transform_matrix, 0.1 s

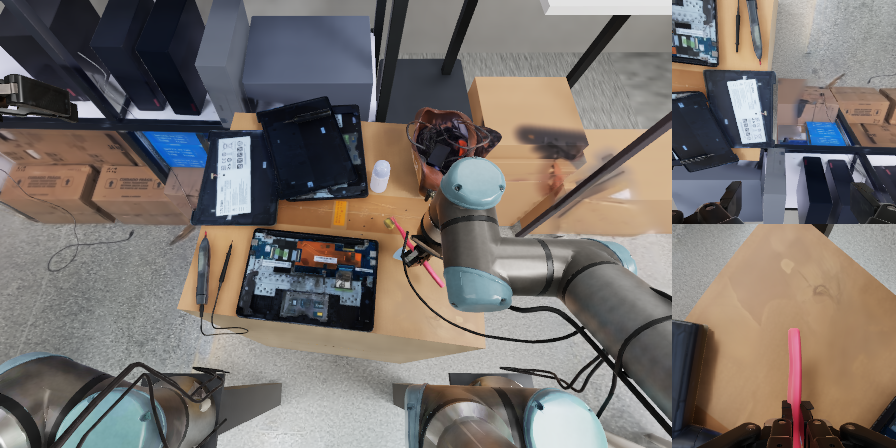R 305 -182 59, -1 0 -100, -52 85 0, 9. L 375 372 420, 48 2 -88, -1 100 2, 88. Camera 76 0 759, 40 0 -92, 0 -100 0
right matrix: -0.852 -0.523 -0.007 0.305 -0.523 0.852 -0.002 -0.182 0.007 0.002 -1.000 0.059; gripper: 0.009
left matrix: -0.877 -0.014 0.479 0.375 -0.005 1.000 0.021 0.372 -0.480 0.016 -0.877 0.420; gripper: 0.088

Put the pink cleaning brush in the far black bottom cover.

right matrix: -0.852 -0.523 -0.006 0.300 -0.523 0.852 -0.002 -0.173 0.006 0.001 -1.000 0.069; gripper: 0.000
